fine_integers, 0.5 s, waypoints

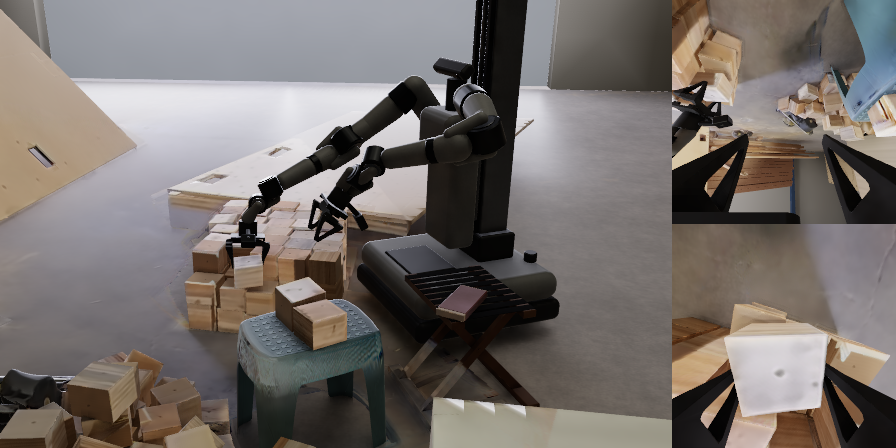R 604 -117 220, 9 16 -98, 98 -20 6, 85. L 471 155 410, 60 -8 -80, 12 99 -1, 89. Camera 972 1779 1050, -31 -89 -34, -95 33 0
60425,-11699,22038,-23640,-19431,-2679,8525,47128,15525,40953,1465,24934,-582,8890

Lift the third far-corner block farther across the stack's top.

61278,-11286,32175,-23524,-19890,-2805,4466,47137,15536,40957,1463,24926,-580,8947
